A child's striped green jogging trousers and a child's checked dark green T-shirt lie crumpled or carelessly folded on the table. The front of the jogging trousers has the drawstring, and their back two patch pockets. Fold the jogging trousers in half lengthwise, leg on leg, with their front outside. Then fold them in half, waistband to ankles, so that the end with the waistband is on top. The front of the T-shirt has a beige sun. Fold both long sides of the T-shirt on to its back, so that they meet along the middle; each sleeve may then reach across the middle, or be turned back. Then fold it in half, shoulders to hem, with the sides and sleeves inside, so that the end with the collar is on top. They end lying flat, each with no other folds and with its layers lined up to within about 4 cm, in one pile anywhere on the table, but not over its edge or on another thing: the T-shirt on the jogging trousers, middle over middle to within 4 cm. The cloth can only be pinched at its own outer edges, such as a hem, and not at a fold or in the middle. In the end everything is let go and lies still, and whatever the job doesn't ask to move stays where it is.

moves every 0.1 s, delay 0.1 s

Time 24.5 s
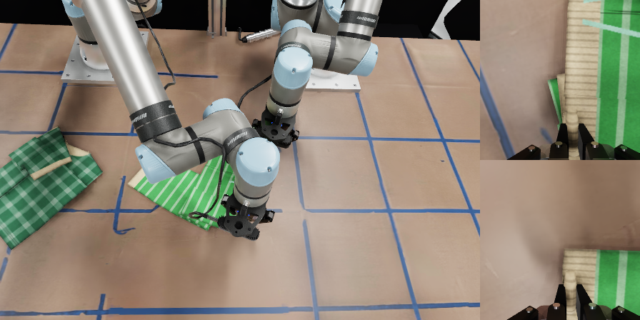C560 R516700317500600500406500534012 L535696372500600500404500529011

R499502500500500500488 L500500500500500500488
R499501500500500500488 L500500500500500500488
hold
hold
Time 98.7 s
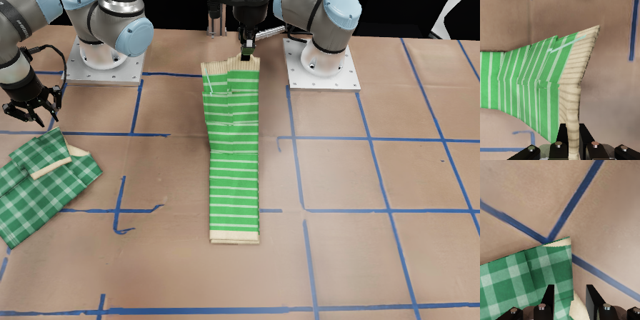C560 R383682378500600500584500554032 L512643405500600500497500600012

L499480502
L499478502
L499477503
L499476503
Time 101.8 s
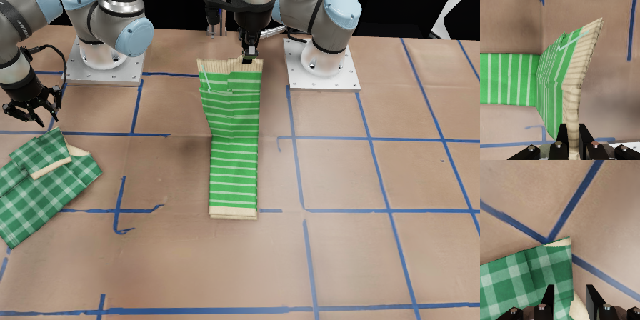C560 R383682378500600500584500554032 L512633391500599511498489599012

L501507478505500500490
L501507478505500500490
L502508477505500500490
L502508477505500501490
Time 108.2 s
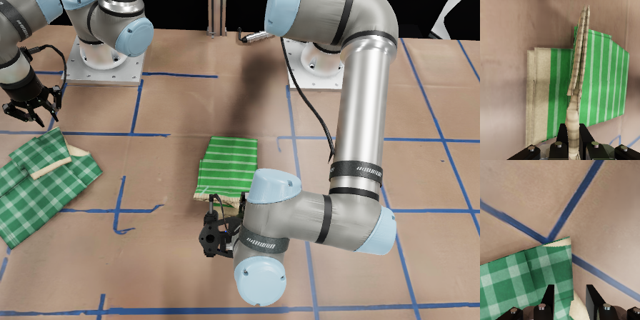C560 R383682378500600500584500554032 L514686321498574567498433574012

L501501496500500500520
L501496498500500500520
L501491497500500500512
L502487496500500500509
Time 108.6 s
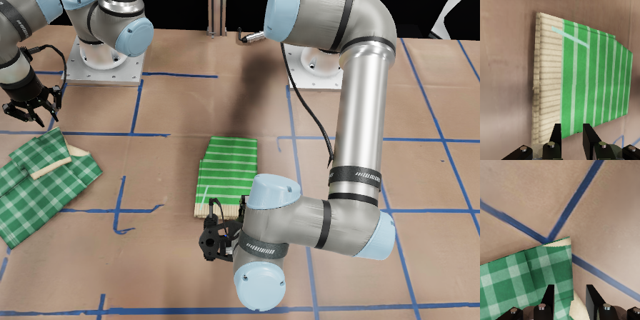C560 R383682378500600500584500554032 L514686320499574567498433574026

L502482494
L502480492
L502479491
L502482492
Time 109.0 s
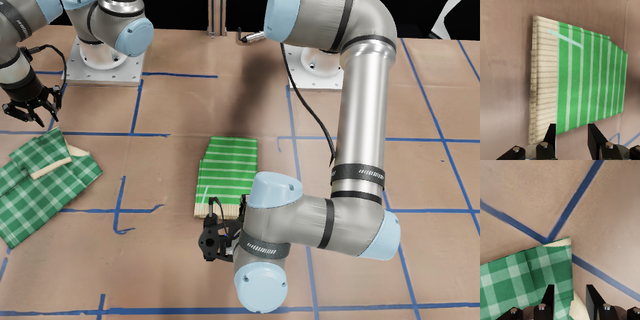C560 R383682378500600500584500554032 L514682319499574567498433574032

L502482493
L502482493
L502486495
L502490496
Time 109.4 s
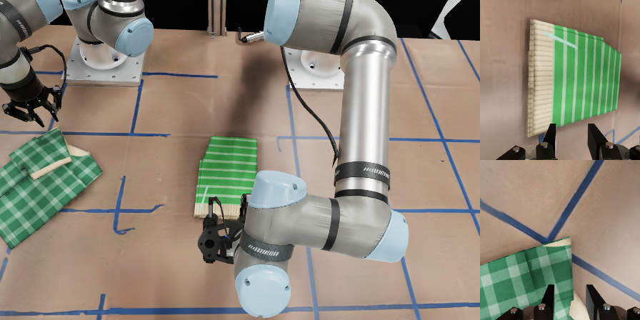C560 R383682378500600500584500554032 L514678317499574567498433574032

L502495498
L502498499
L501499499
hold
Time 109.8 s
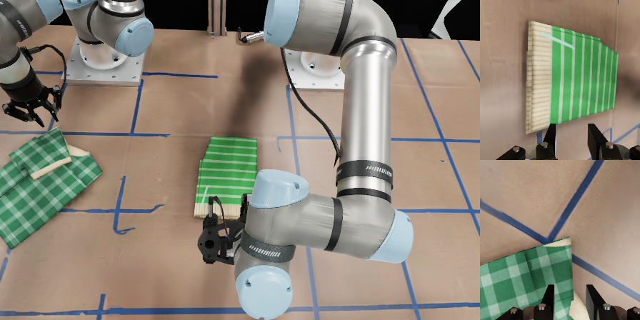C560 R383682378500600500584500554032 L514676316499574567498433574032

hold
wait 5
L498501500500499499500
L495502500499497497500
L491503501498496495500
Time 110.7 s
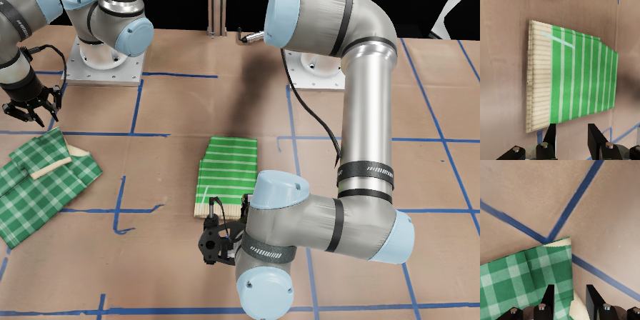C560 R383682378500600500584500554032 L514676316499574567498433574032

L487503501497494493500
L482504502497493491500
L479504502496491489500
L475504502495490487500
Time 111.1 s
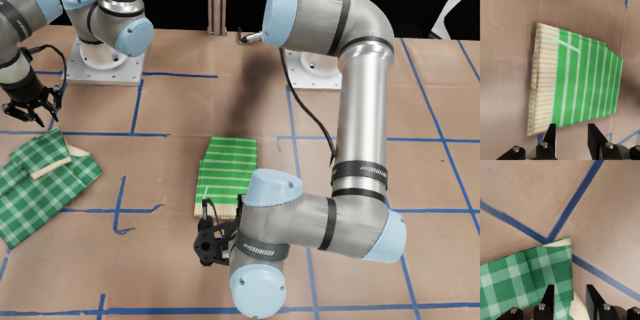C560 R383682378500600500584500554032 L511677316500576565490435575032

L471505503494488485500
L468506504493486484500
L464507505492484483500
L461507505491483482500
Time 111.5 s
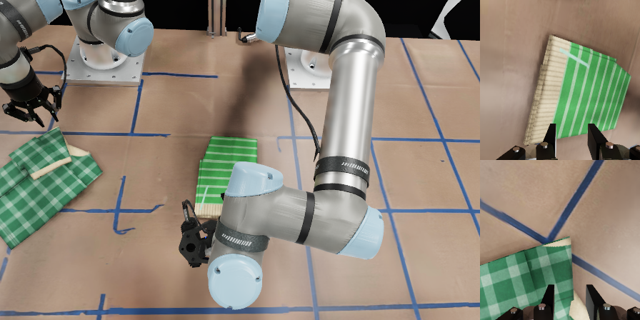C560 R383682378500600500584500554032 L506679317502578562476440576032

L458507506490481481500
L455507507489480481500
L453507508488478481500
L450506509487477481500
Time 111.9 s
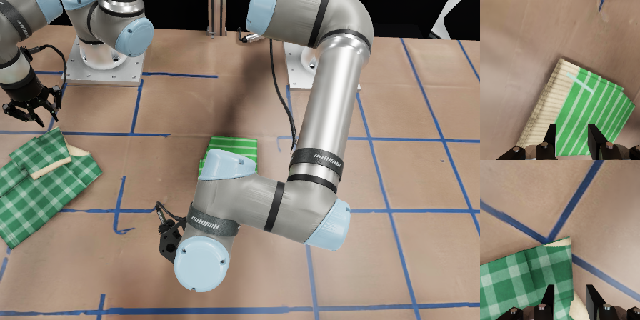C560 R383682378500600500584500554032 L495681318506583556453453575032

L448506510486475481500
L446506512486474481500
L445505513485472482500
L443505515485471482500
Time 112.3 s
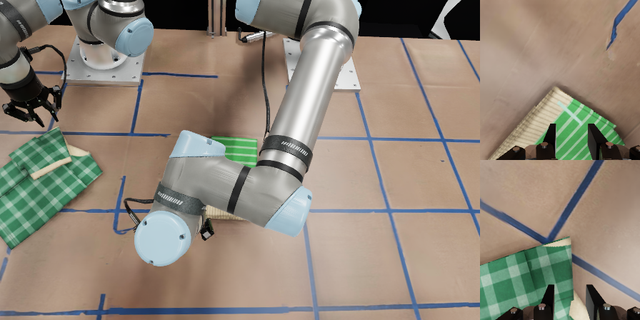C560 R383682378500600500584500554032 L484683320509587549435468569032

L442505516484470483500
L441504518484469484500
L440503520483469486500
L440503521483468487500
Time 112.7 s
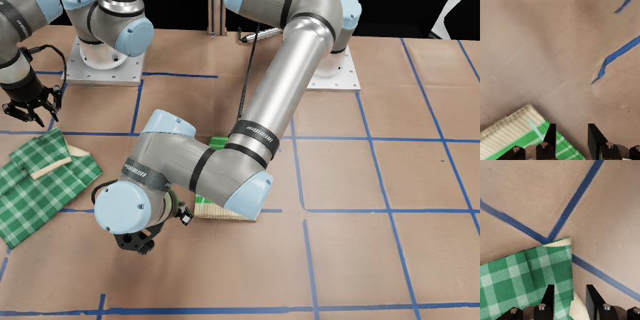C560 R383682378500600500584500554032 L471685323511591540416487553032

L440502523483468488500
L440501524484467490500
L440500526484467491500
L441499527484467493500
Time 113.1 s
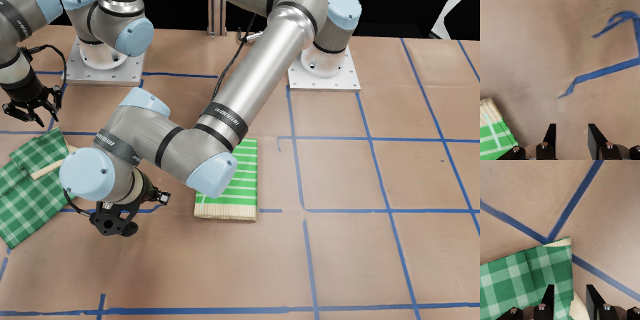C560 R383682378500600500584500554032 L455686329511595529404504526032

L442499528485467494500
L443498529485467495500
L444498529486468497500
L446497530487468498500
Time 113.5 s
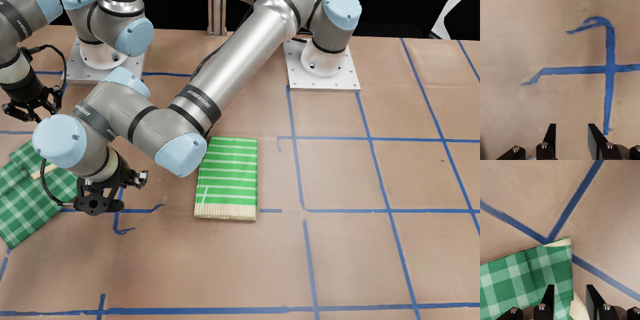C560 R383682378500600500584500554032 L443686335510597521401510502032

L448496530488469499500
L451496531489470500500
L453496530489472501500
L456495530490473501500
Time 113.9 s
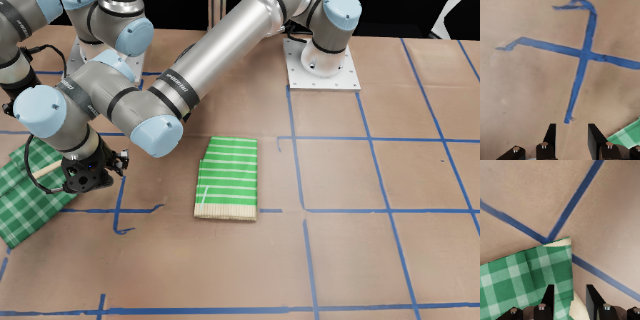C560 R383682378500600500584500554032 L431686342507599513404510475032

L459495529491475502500
L462495528492476502500
L465495526493478503500
L469495524494480503500
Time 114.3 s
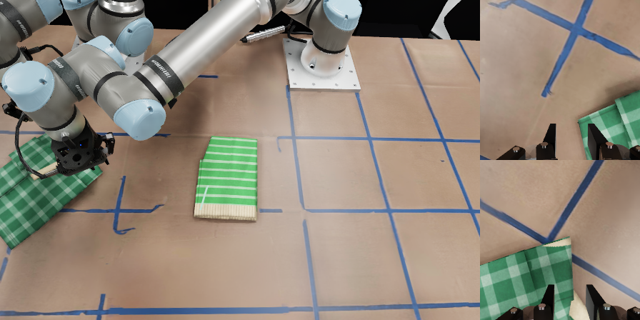C560 R383682378500600500584500554032 L420685349504600506412506452032

L472495522495483503500
L476495519495485502500
L480496517496488502500
L484496514497490502500
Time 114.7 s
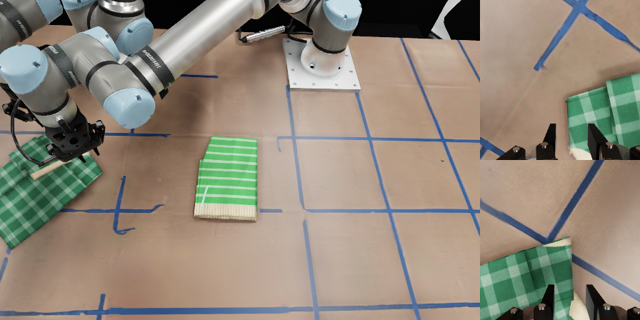C560 R383682378500600500584500554032 L414684353502600502419503441032

L489497510498493501500
L493497507499496501500
L496497504
L497497503
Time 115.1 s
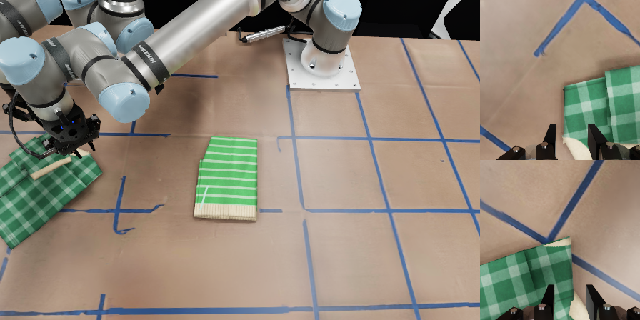C560 R383682378500600500584500554032 L411684356501600501423501436032

L498497502
L498497502
L498497501
L499498501
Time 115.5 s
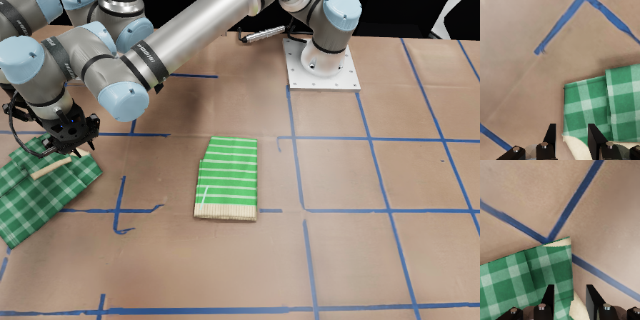C560 R383682378500600500584500554032 L411684356500600501424501435032

hold
hold
hold
hold
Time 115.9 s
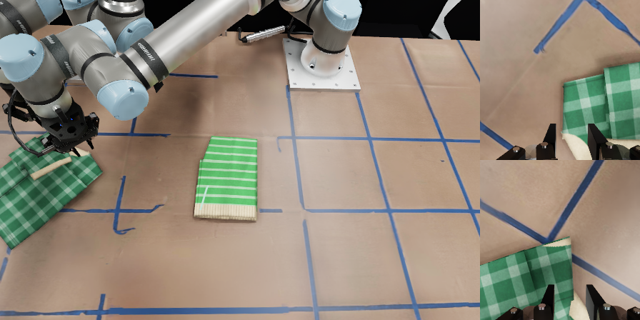C560 R383682378500600500584500554032 L411683356500600500424500435032

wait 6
R500504501495499497500 L500505500
R500508502490498493500 L500511500
R499512502485497490500 L500516501
R499515502482497488500 L500520501
R499516502481497487500 L500523502
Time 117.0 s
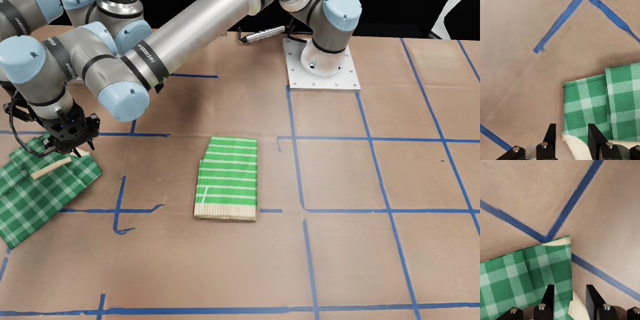C560 R383685378506599492583499555032 L411685356500600500424500436032

R499516502480497487500 L499524502
R499518501484497490500 L499524502
R499519500489498494500 L499524502
R499519500493499497500 L499523501
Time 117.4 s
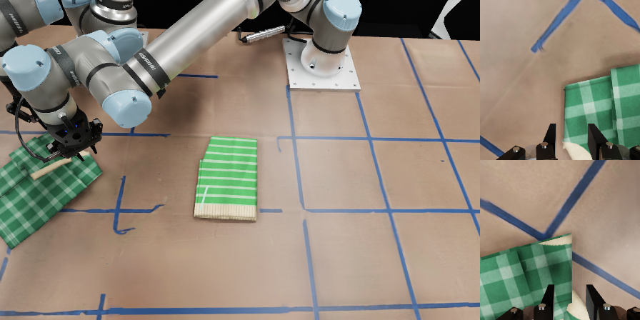C560 R383688379516596479582499557032 L411690357500600500424500435032

R500519500496499499500 L500522501
R500518500 L500521501
R500514500 L500517501
R500513500 L500515501
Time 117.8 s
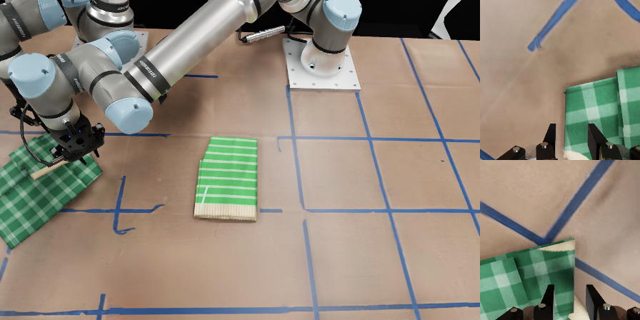C560 R383693379518595475582500558032 L411695357500600500424500435032

R500512500 L500514501
R500509500 L500511501
R500506500500500500468 L500508501500500500468
R500504500500500500468 L500505501500500500468
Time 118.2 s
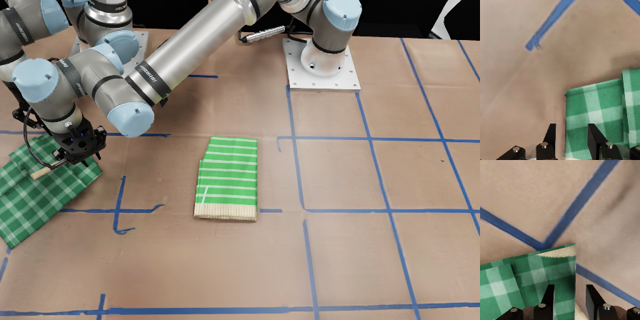C560 R383696379518595475581500558032 L411698357500600500424500435032

R500502500500500500468 L500503501500500500468
L500502500
R500501500500500500481 L499502500500500500483
R500500500500500500488 L499502500500500500488
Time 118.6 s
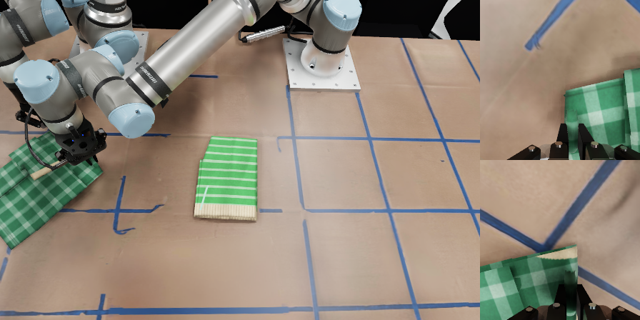C560 R383696379518595475581500558012 L411699357500600500424500435011

R500500500500500500488 L499502500500500500488
R500500500500500500488 L499500500500500500488
hold
hold
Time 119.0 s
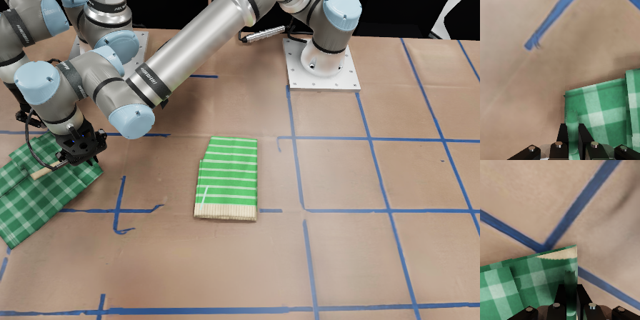C560 R383696379518595475581500558012 L411699357500600500424500436011

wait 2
R500494500 L501494500
R500488500 L501488500
R500482500 L501482500
R499478500 L500477500
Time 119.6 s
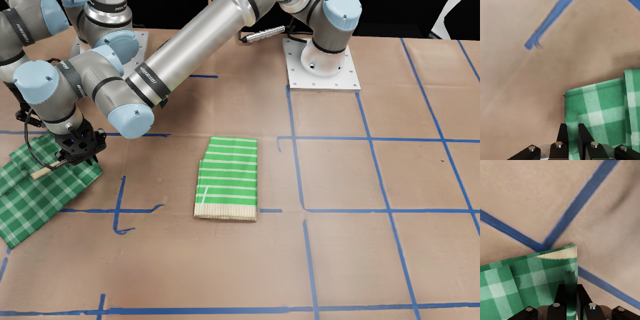C560 R383695379518595475581500558012 L411698357500600501424501435011

R499480500 L500478500
R499485500 L500483500
R499490500 L500488500
R499494499 L500492500
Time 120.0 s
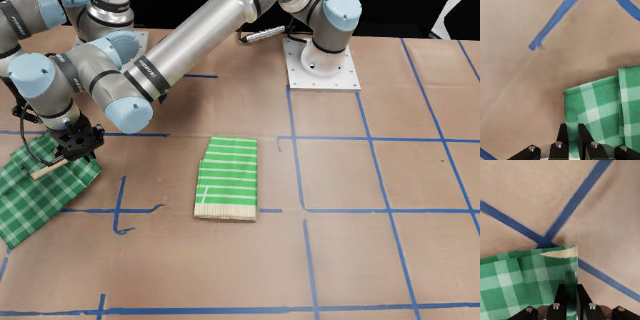C560 R383691379518595475582500558012 L411694357500600501424501435011

R499496499 L500495499
R499498499 L500497499
hold
hold
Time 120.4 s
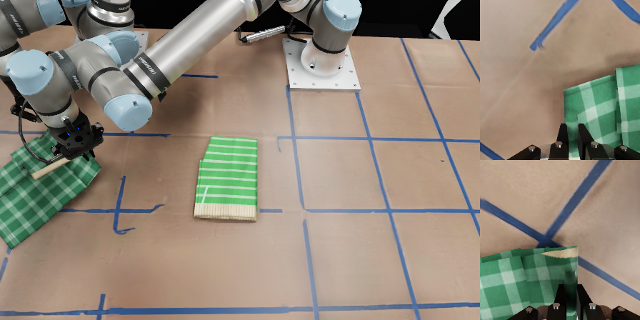C560 R383690379518595475582500558012 L411692357500600500424500435011

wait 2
R501494499501500500490 L500495499
R502488498502500501490 L501489498501500501490
R502489499 L501489498
R502485498502501501490 L502485497502499502490
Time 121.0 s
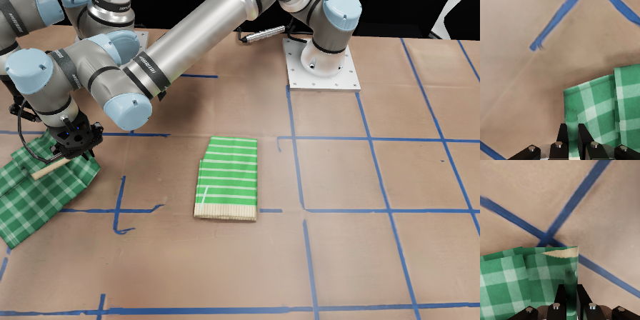C560 R383689378518595475581500558012 L411691357500600500424500436011

R501483497503502501490 L502483497503499502490
R501481496503503502490 L503480496503498502490
R501479496503503502490 L503478496503498502490
R501480496503503502490 L503478496503498502490
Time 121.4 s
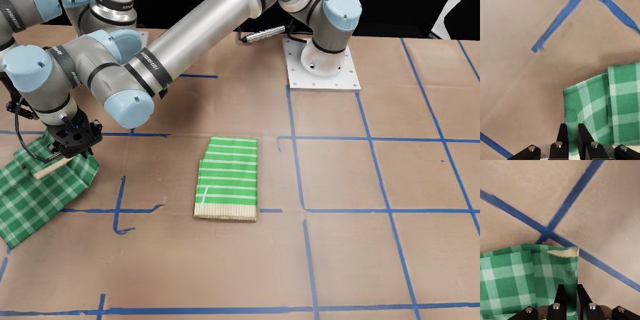C560 R383684378516596477582500557012 L411687356498600503424500435011

R502479495503505502490 L504478495503498502490
R502479494503507502490 L504478495503497503490
R502478493503509502490 L505477495503496503490
R501478493503510502490 L505477494503496503490
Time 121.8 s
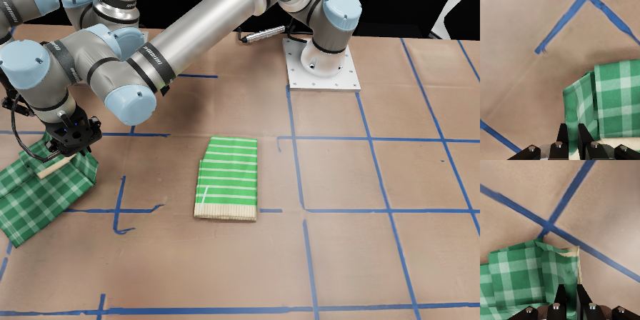C560 R383679376513597479585500553012 L412682355496600505425500433011

R501481494503509502490 L505480495502496502490
R501481493503510502490 L506480494502495502490
R501481492503512502490 L506480494502494502490
R501480491503514501490 L507479493503493502490
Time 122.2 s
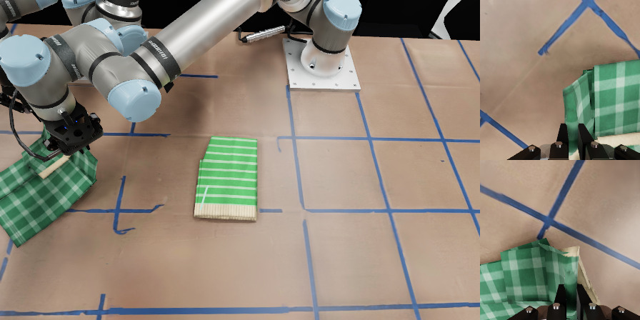C560 R384675375510597480588500547012 L413677354494600506427500431011

R501481491503514501490 L507480494503493502490
R501480491503515501490 L507480493503493502490
R501481490504515501490 L508479492502493503490
R501481490504515501490 L508479492502493503490
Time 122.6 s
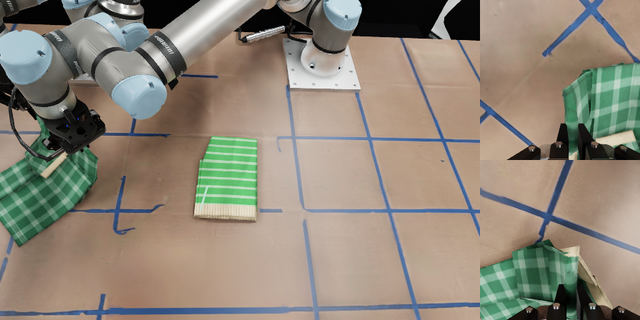C560 R384670373507598481593500536012 L415672352492599508431500427011

R501481490504515501490 L509479491502493503490
R501481489503515501490 L510481492502493502490
R501481489503515501490 L510481491502493502490
R501481488503515501490 L510481491502493502490
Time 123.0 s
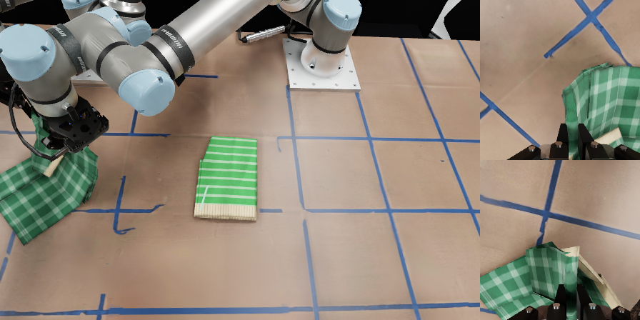C560 R384665370504599484597500524012 L416667350489599509436499423011

R501481488503515500490 L510481491502493502490
R501486491502511500490 L508485493502495502490
R501486490502511500490 L508485492501495502490
R501485490502511500490 L509485492501495502490
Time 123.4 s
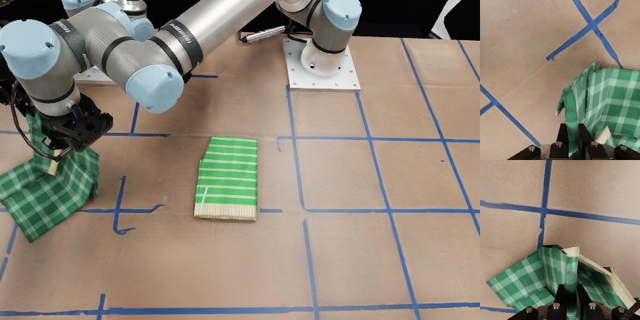C560 R384660367502599485599500513012 L418663348486599510440500420011

R501484489501513500490 L509483490500494502490
R501483488501514500490 L510483490500494502490
R501487490501511500490 L508487492500495502490
R502486489500511500490 L509486492499495502490
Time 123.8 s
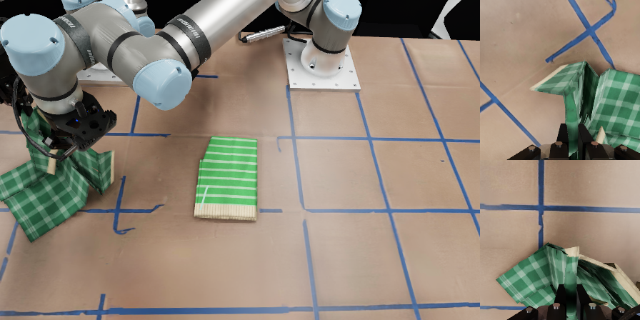C560 R385656364500599486600500501012 L421658346484598509444498417011

R502486489500511499490 L509486491499495502490
R502484487500512499490 L510484490498494502490
R502483486499513499490 L510483489498494503490
R502487489500511499490 L508487491498495502490
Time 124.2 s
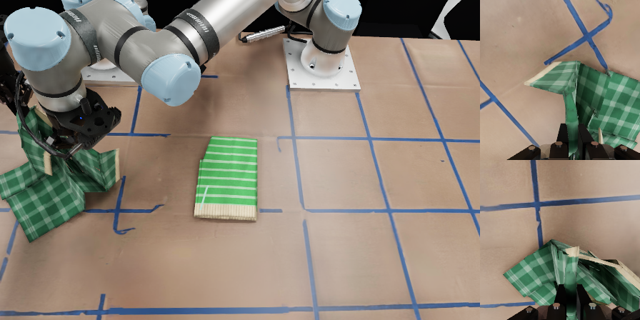C560 R385652361500599486600499492012 L423654343482598507447496415011

R502487489499511499490 L509486491498495502490
R502487488499511499490 L509486490498495502490
R502485487499512499490 L510485489498495503490
R503484485499513498490 L511484488498494503490
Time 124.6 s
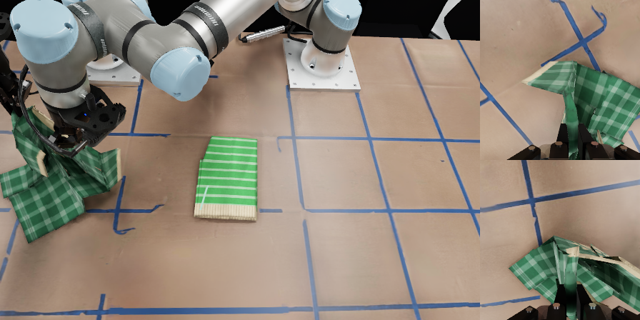C560 R386649359499599485599498484012 L424651341480598505451494413011

R502487488500511499490 L509486490498495502490
R503486487500511498490 L509486490498495502490
R503486487499511498490 L509486490498495503490
R503485485499512498490 L510485489498495503490
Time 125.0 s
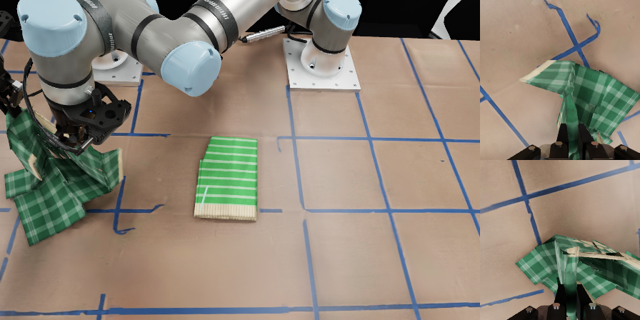C560 R386645355499599485596497473012 L427647339477597502455491411011

R503484484499512497490 L511484488497495503490
R503487486499511498490 L509486489498495503490
R503486486499511497490 L509486489498495502490
R504486486499511497490 L510486489498495502490
